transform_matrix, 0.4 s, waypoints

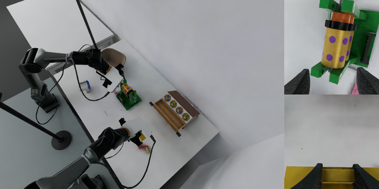R 307 -225 154, 56 11 -82, 4 -99 -11, 36. L 388 45 182, 37 -13 -92, -92 -19 -34, 54. Camera 187 -437 902, 30 41 -86, 80 -60 -1
right matrix: 0.828 0.036 0.559 0.307 -0.035 -0.993 0.115 -0.225 0.559 -0.115 -0.821 0.154; gripper: 0.036
left matrix: 0.134 -0.921 0.367 0.388 -0.973 -0.193 -0.128 0.045 0.188 -0.339 -0.922 0.182; gripper: 0.054

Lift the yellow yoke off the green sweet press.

right matrix: 0.719 -0.178 0.671 0.261 -0.200 -0.979 -0.044 -0.328 0.665 -0.103 -0.740 0.101; gripper: 0.025
left matrix: -0.023 -0.897 0.441 0.386 -0.999 -0.001 -0.052 0.020 0.047 -0.442 -0.896 0.155; gripper: 0.053
